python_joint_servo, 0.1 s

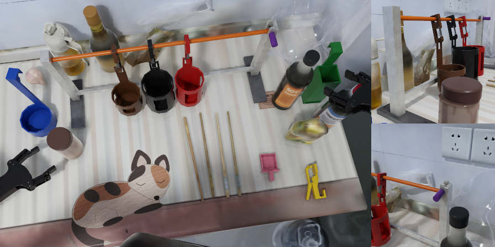R joints 29 65 -84 -63 115 70 -60, 502 -256 247, 57 68 -45, 77 -64 0, 58. L joints 25 -97 53 55 63 97 290, 228 391 83, 81 -53 -27, -55 -84 0, 62. Camera 137 6 892, 31 7 -95, 21 -98 0
right.servo_j([0.512, 1.141, -1.466, -1.095, 2.014, 1.217, -1.043])
right.gripper.move(0.058)
left.servo_j([0.432, -1.685, 0.921, 0.963, 1.100, 1.700, 5.056])
left.gripper.move(0.062)

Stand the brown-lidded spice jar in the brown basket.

left.servo_j([0.455, -1.706, 0.918, 1.126, 1.091, 1.648, 4.936])
left.gripper.move(0.063)
